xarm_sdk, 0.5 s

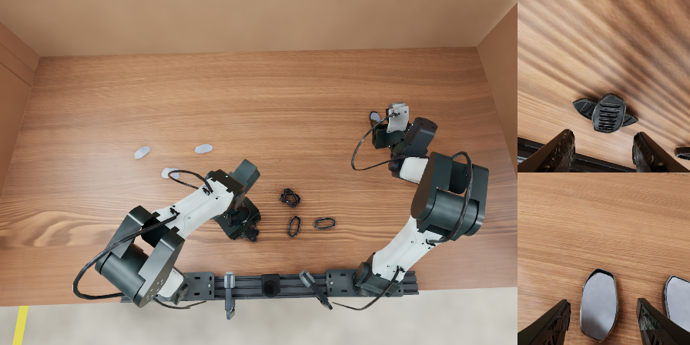R 467 -355 35, 86 12 -50, 14 -99 1, 50. L 145 62 36, -31 -22 -93, 60 -80 -1, 35. Camera 19 0 903, 32 3 -95, -2 -100 -4
right.set_servo_cartesian([467.4, -355.2, 35.4, 178.6, -60.0, 9.5])
right.set_gripper_position(446)
left.set_servo_cartesian([144.7, 62.2, 35.9, -179.2, 22.0, 37.4])
left.set_gripper_position(317)

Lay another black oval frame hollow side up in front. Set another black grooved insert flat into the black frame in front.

right.set_servo_cartesian([394.7, -284.9, 79.5, 175.6, -53.1, 17.3])
right.set_gripper_position(448)
left.set_servo_cartesian([144.7, 62.2, 35.9, -179.3, 22.0, 37.4])
left.set_gripper_position(322)
